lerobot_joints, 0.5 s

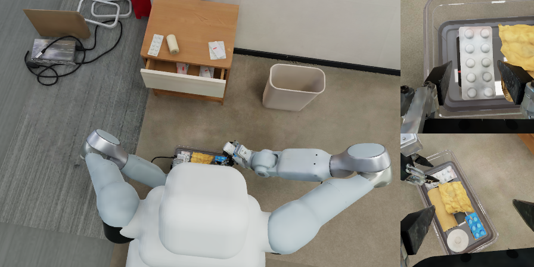R joints 21 37 -108 118 65 -10 15, 332 -67 235, 29 53 -80, 90 -43 4, 94. L joints 14 -57 98 -98 -98 -26 -57, 309 116 58, 52 -5 -85, -9 -100 0, 55. Camera -5 9 1549, 30 2 -95, 10 -100 1
{"right_j1.pos": 21.4, "right_j2.pos": 37.5, "right_j3.pos": -107.8, "right_j4.pos": 118.0, "right_j5.pos": 65.3, "right_j6.pos": -9.6, "right_j7.pos": 14.5, "right_grip.pos": 92, "left_j1.pos": 13.6, "left_j2.pos": -57.1, "left_j3.pos": 97.9, "left_j4.pos": -98.1, "left_j5.pos": -98.4, "left_j6.pos": -26.2, "left_j7.pos": -56.8, "left_grip.pos": 55}

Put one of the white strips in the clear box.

{"right_j1.pos": 21.4, "right_j2.pos": 37.5, "right_j3.pos": -107.8, "right_j4.pos": 118.0, "right_j5.pos": 65.3, "right_j6.pos": -9.6, "right_j7.pos": 14.5, "right_grip.pos": 92, "left_j1.pos": 9.4, "left_j2.pos": -50.3, "left_j3.pos": 95.5, "left_j4.pos": -113.3, "left_j5.pos": -94.8, "left_j6.pos": -22.1, "left_j7.pos": -65.5, "left_grip.pos": 64}
